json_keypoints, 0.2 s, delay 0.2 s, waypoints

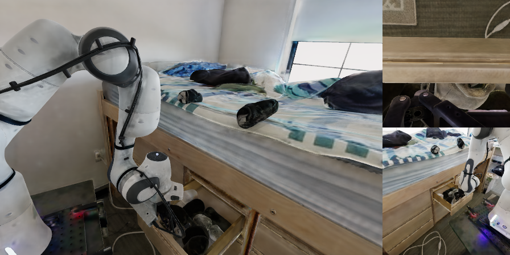R 415 -12 -505, 5 1 -100, -23 97 0, 87. Camera 201 -520 176, 50 77 -40, 85 -52 6
{"arm": {"points": [409.7, -13.9, -385.1, 427.4, -64.6, -505.1, 403.2, 40.1, -504.8]}}

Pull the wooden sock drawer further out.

{"arm": {"points": [399.8, -16.9, -378.4, 415.2, -69.2, -498.0, 391.8, 35.8, -498.6]}}
